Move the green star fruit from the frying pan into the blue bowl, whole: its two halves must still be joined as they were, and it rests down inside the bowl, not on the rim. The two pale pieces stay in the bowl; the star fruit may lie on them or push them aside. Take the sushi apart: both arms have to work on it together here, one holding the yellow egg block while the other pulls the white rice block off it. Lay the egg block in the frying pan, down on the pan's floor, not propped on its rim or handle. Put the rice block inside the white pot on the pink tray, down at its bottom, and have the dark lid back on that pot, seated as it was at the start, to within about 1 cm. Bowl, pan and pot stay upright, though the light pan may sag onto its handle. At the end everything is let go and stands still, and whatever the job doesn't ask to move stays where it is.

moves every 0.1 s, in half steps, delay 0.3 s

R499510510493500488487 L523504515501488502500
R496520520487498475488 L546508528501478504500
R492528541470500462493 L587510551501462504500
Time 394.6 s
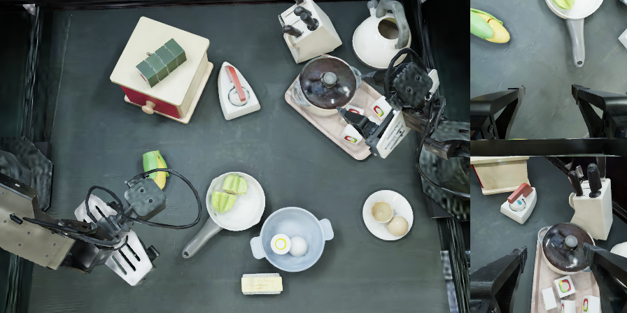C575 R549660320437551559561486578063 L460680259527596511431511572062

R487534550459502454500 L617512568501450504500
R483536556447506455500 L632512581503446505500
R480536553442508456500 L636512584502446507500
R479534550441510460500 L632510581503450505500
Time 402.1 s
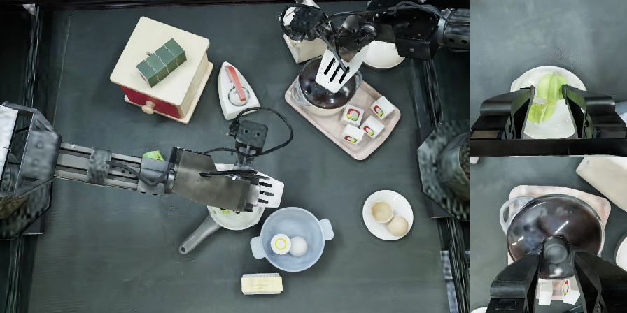C575 R547687338491599507553499585025 L501695285503597525402497521057

L514462496500502494500
L512470495500502494500
L512472495500502492500
L512472495500502494500
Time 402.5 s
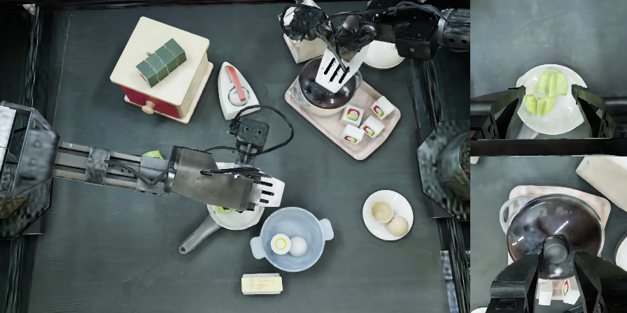C575 R547687338491599507553499585025 L501692285502597525402496521062

L510472495500502494500
L507478496
L506486495
L503494497
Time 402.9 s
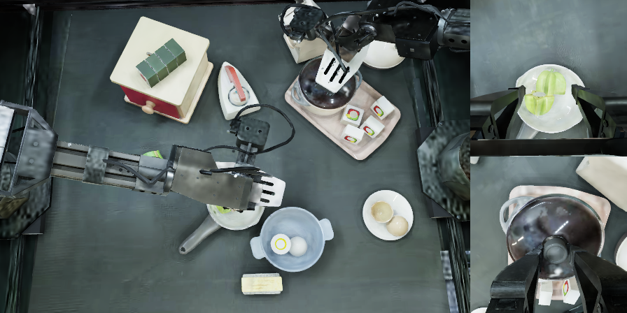C575 R547687338491599507553499585025 L502690285503597525402498521062

L501498496
hold
hold
hold
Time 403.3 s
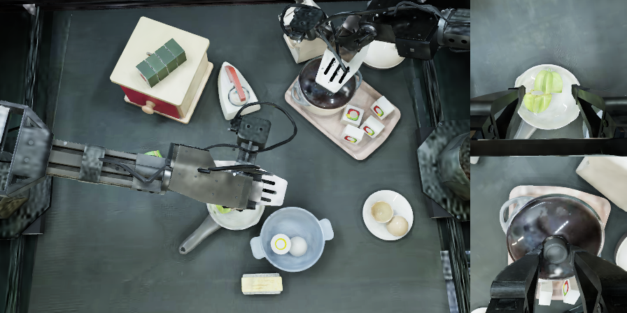C575 R547687338491599507553499585025 L503689285505597525403499523062

hold
L501506496500512500500
L502512494500524500500
L501524496500522500500
L496536499500512500500
L494544500
L491552502
L489554501
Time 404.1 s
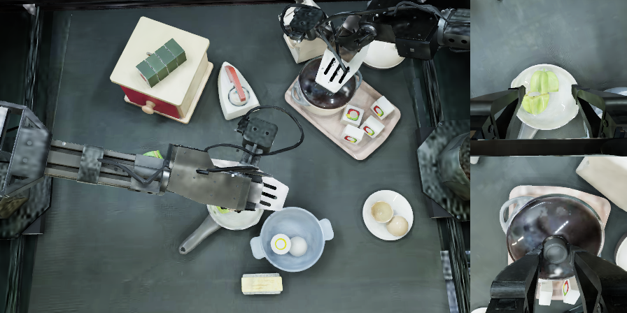C575 R547687338491599507553499585025 L504690284509597524405501533062

L487562502500500506500
L485550502500498508500
L485538500500498506500
L485528500500498506500
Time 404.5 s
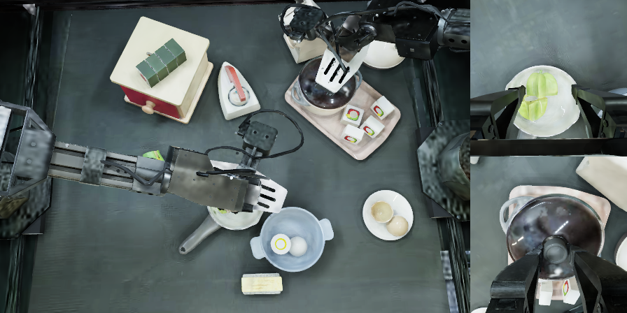C575 R547687338491599507553499585025 L505695284511597524406503535062

L487528502500498506500
L487526502500498506500
L487524500500498506500
L489522503
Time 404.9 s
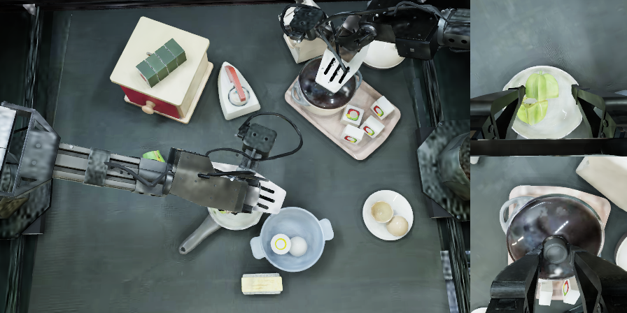C575 R547687338491599507553499585025 L505696284511597524406502534062

L493512502
L496506499
L498504501
hold
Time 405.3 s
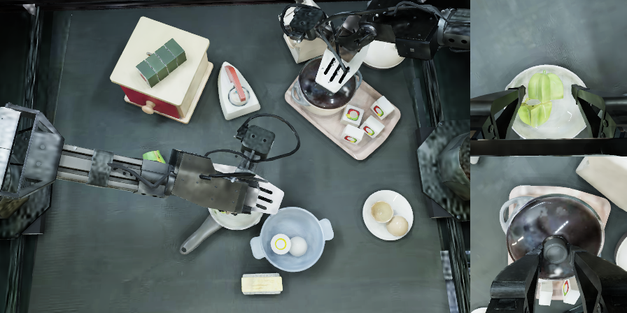C575 R547687338491599507553499585025 L503699284509597524406500534062

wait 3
L500498500500500500494
L500500500500500500494
L500498500500500500488
L500500500500500500488
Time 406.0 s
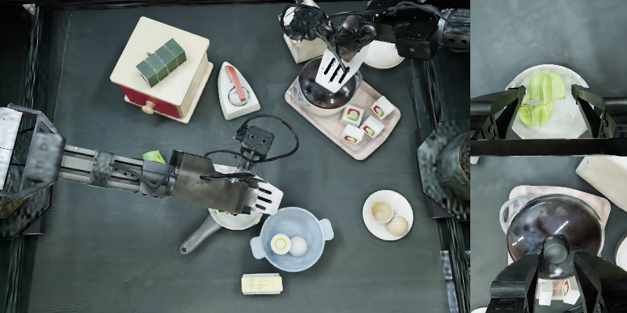C575 R547687338491599507553499585025 L503699284508597524406500534059

L502498501500500500488
L500500500500500500488
L502498501500500500488
L500500500500500500488
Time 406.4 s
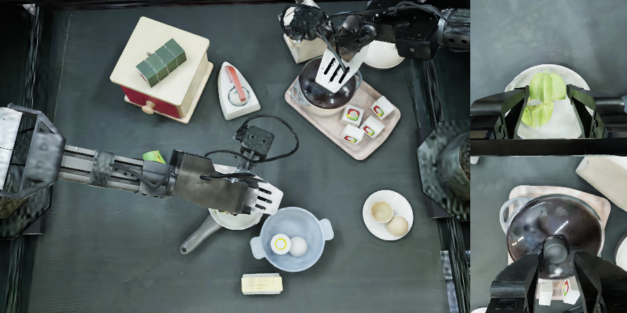C575 R547687338491599507553499585025 L503699284508597524406499534043

L502498501500500500488
L502500501500500500494
L500500500500500500494
R500486500 L502472499500500500494
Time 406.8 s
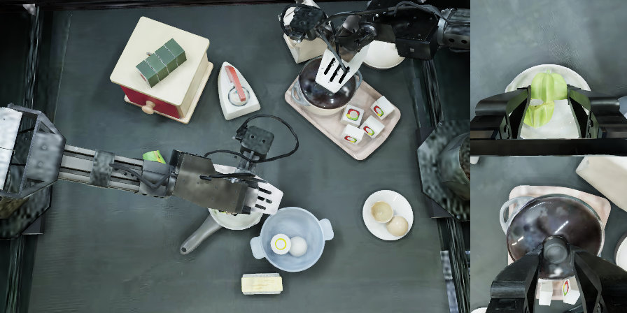C575 R547687338491599507553499585025 L503699284508597524406499534041

R498474501 L502444501500500500504
R498446501 L512398493499512498500
R498424501 L525358487497524495500
R471426471501486502500 L546372466495556496500
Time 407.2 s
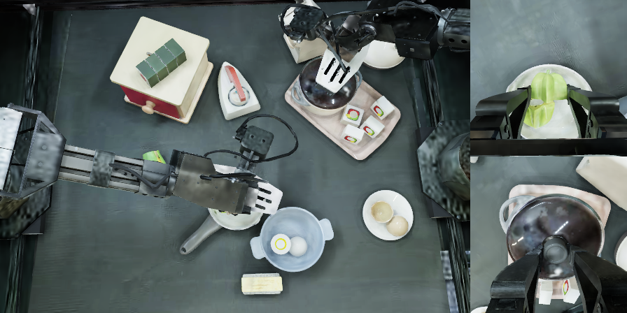C575 R547686338492599506553499585025 L502698284505597524406497533041

R445438440501472502500 L561404449494580498500
R418470405501460502500 L569442435495594496500
R406494389501454502500 L571474431497598497500
R402518387499456502500 L571490431497598495500
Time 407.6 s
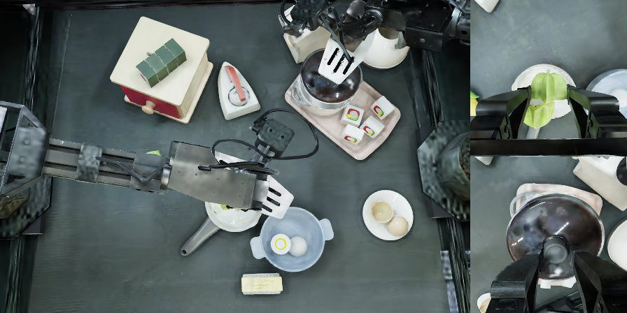C575 R544676335492599506549499587025 L508680281511598519420497560041

R403530390499458502500 L572490432498598493500
R425568417499470502500 L575498431498594491500
R447600440499480502500 L575506431501592490500
R471606471500490500500 L561518443499562489500
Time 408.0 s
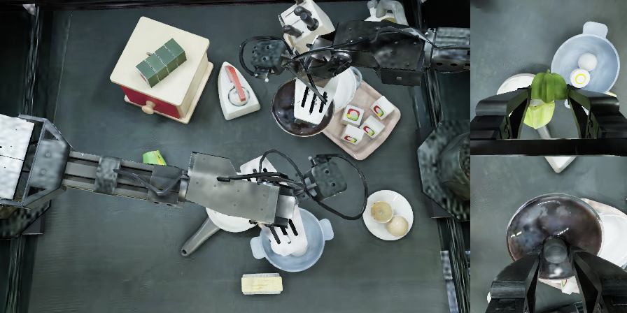C575 R528677316490599503524499597025 L520678269519598507471499596041

R493600488 L544526457498536491500
R502574494 L528514475498514493500
R506554495 L518498489498506493500
R506530495 L512486493498502493500
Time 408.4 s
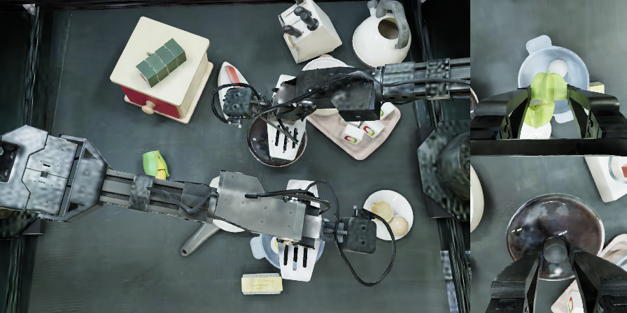C575 R520696309488599502516499599025 L530685260522597498513499599041

R506514495 L512482495500502494500
R506506495 L508482494
R506504493 L507482496
R506504493 L506486495
